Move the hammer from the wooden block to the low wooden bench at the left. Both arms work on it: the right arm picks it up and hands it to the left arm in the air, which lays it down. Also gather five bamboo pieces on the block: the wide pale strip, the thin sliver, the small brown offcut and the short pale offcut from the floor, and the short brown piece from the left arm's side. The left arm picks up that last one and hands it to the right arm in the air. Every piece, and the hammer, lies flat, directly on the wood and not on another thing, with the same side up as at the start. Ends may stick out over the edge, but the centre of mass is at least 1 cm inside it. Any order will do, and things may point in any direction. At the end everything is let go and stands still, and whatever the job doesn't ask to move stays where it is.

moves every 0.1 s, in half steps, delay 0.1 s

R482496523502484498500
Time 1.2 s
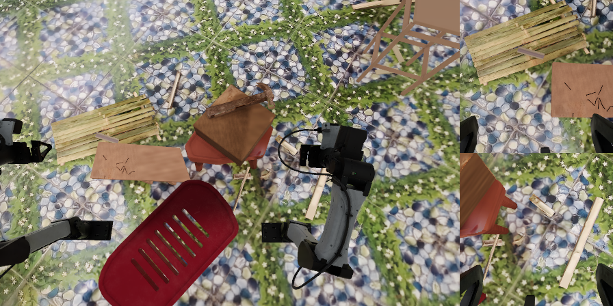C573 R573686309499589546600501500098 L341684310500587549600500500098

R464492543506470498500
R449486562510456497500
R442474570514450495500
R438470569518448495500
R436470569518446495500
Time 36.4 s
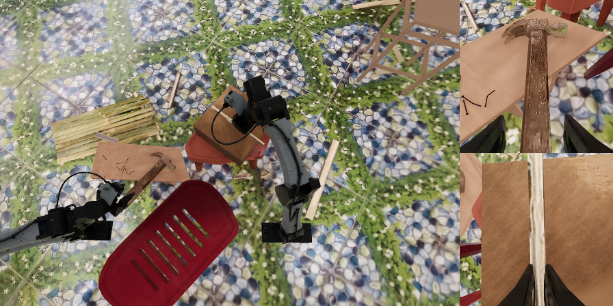C573 R506696339454587518559515579012 L405726281546564561579501439052

hold
hold
hold
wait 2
R502526502502502496490
R502554504505504492490
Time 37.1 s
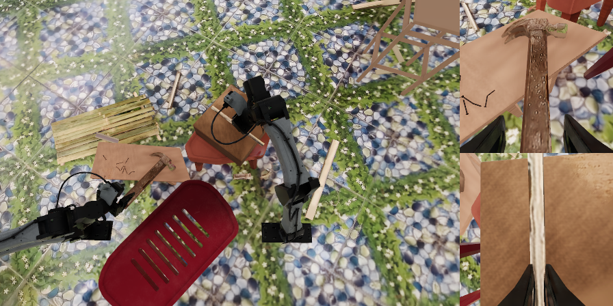C573 R505698340454587518559515579012 L405726281546564561579501439052

R504566496503504488490
R509548489505506486490
R509510489509504493490
R509510489503504492490
R509510489496504494490
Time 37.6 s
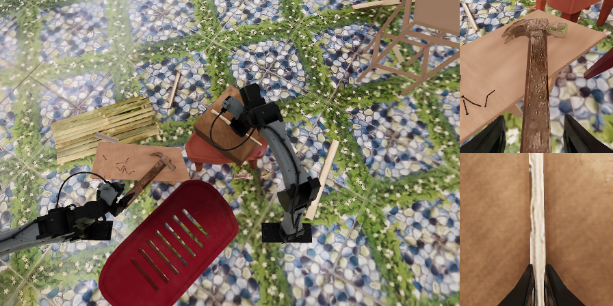C573 R505707340458588520560510580011 L405726281546564561579501439052

R509508491498504494490
R509508491498504494490
R509508491498504496490
R507508491496504496514
R505508492496504496514
R504506496498502496511
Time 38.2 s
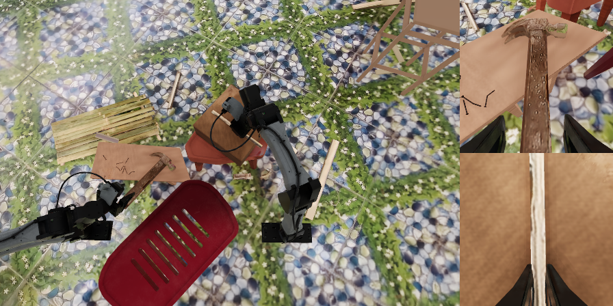C573 R505707339459589520560510579024 L405726281546564561579501439052

R506504502
R506504502
R506504502
R512476499 L490500521494490502500
R518446495500502500500 L479500542490478501500
R516428501 L478494552488474499500
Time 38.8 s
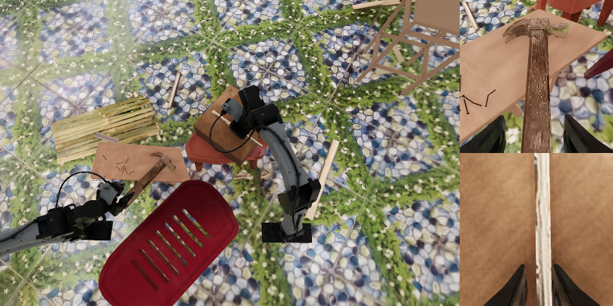C573 R508706336463592516562511578024 L403725284544565562582500442052

R527424516511500509500 L476500552486472499500
R549436516511502509500 L476500552486472499500
R565444511511500509500 L474500554484472499500
R542446507513496511500 L483500537488480497500
R542444501517492511500 L483500537488480497500
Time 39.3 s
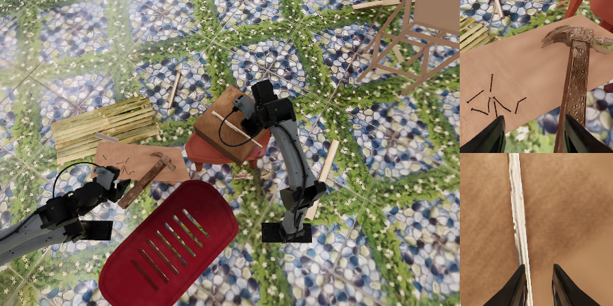C573 R519701337467593517567511574024 L398726294530571563591497459052

R551442492517490513500 L477502540488478497500
R569446487517492513500 L472496554488472495500
R551456488515492513500 L479498540490478497500
R547470490513490513500 L477500540488478497500
R549478490511490513500 L472502546486476495500
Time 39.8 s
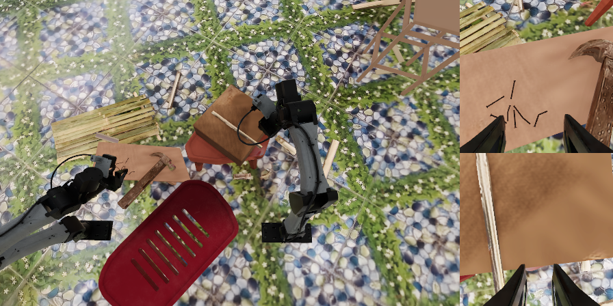C573 R533698336467592520568509572024 L393726302522576562596494473052

R565482493513492513500 L468502556486472495500
R544474497515490511500 L477502542488480495500
R540480499517488511508 L475504542488480495500
R542492501517488513508 L470504548488476495500
R554504502515490513500 L464504555486472495500
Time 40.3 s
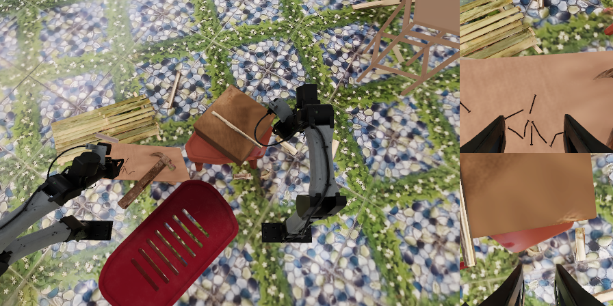C573 R548702334466592520570510571032 L387726313513580559599492489052

R538496505515490511500 L473504542488478495500
R527502510517488511506 L470504544489478493500
R527512514517488511506 L468506550489476493500
R537526515515490511500 L459508559487472493500
R525512514515490511500 L470510544488478495500
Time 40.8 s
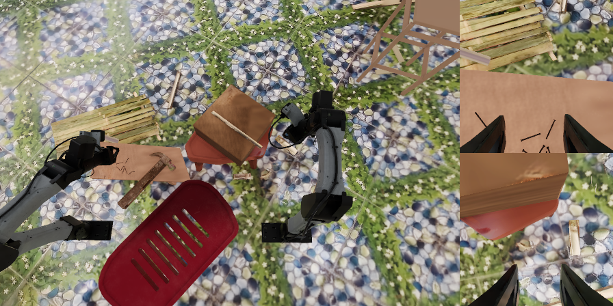C573 R559712335466592520570511570037 L380726323506584554599489506052

R519518516515490511506 L468510544488478495500
R518530522515490513506 L464510549489474493500
R524544522513492513500 L453512560489470493500
R517530519511492511500 L464512545491476493500
R512538521511492511506 L464514543491476493500
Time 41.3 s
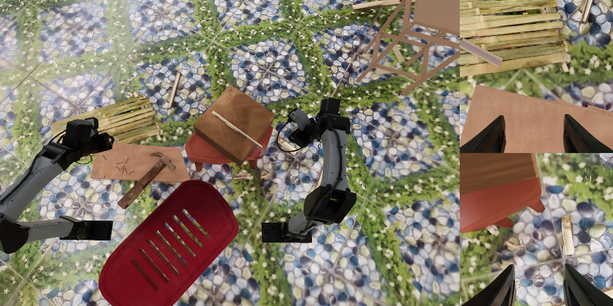C573 R567722336465591522570510570043 L373728333500588548597487522052

R514550525511492513506 L460516545489474493500
R522564524509492513500 L451520556487470491500
R515548519507492513500 L461520541489476493500
R510548521509492511506 L463522537489476493500
R512550525513492511506 L461526537489474491500
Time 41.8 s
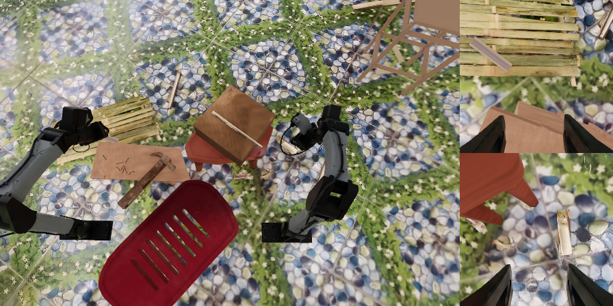C573 R572734337465591524570509571051 L366730342497591542592486537052

R516564523511494511500 L452532546487470491500
R513552519507494511500 L459530533489476493500
R509550519509494511500 L462534529489476493500
R510554525513494509500 L460536527489474491500
R514568523511494509500 L453544530485470491500
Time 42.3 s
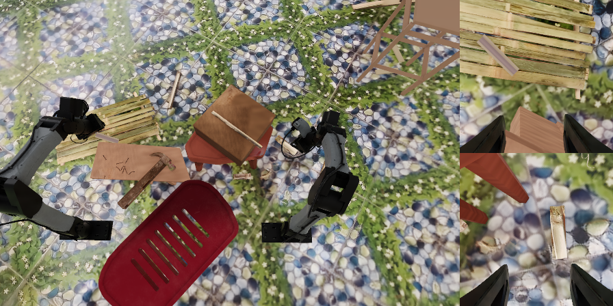C573 R576748340465590526570507571054 L358734350495593535584486552052

R507554517507494511500 L460540521487476493500
R507554517509494509500 L463542517487476493500
R508556523513494507500 L463544517487474491500
R510570521513494507500 L454552520485470491500
R505556514509494509500 L463548511487474493500
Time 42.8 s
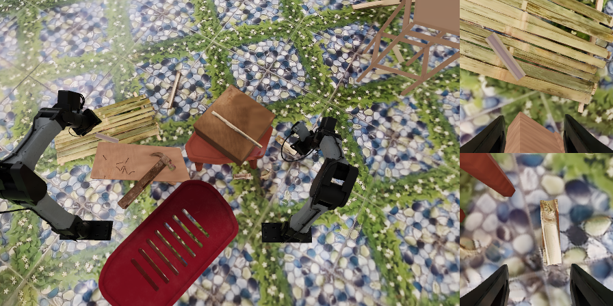C573 R580764341466590529571504571054 L350742354494596526575487565052

R503556514509494509500 L463550509487474493500
R506558521513494507500 L461552509487472491500
R509572519514494505500 L453560512485468491500
R503554510509494507500 L462552503485474493500
R497524510507494509500 L462558503485472491500
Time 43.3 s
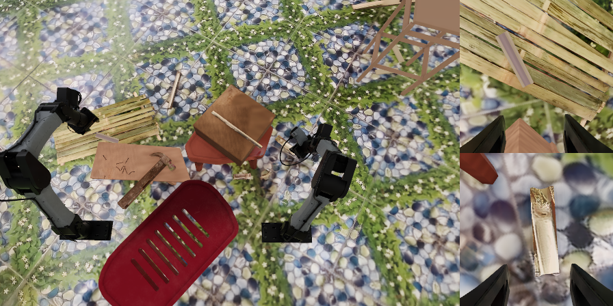C573 R582777341467590530571502570054 L344749356494598518564490576052

R497498518509494507500 L456564505483468489500
R500492522511494507500 L456564505485470491500
R498492522511494507500 L450576498483466491500
R498492522511494507500 L454572498483466491500
R498492520509496507500 L456568499483466491500
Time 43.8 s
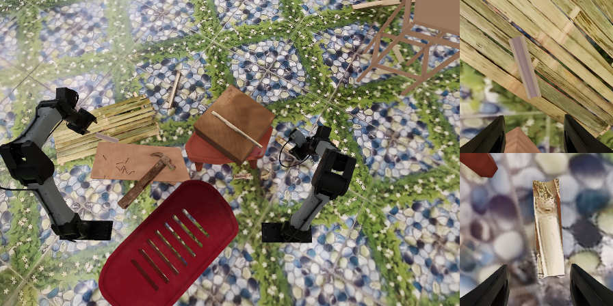C573 R582779341466589530570503571054 L335760358498600508548494587052

R499490518508496505500 L470550496489476493500
R501490516506498502500 L474544496491478493500
R503490514 L478540496492482493500
R502496506 L476544494491480493500
L475546490488482495500
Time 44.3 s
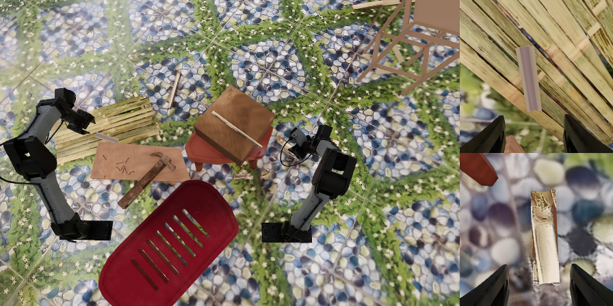C573 R582778343464587533569501572054 L330767359501600503537497593052

L479542490490484495500
L483536493492486495500
L483534491492486495500
L483534491490488495500
L483536489490488497500
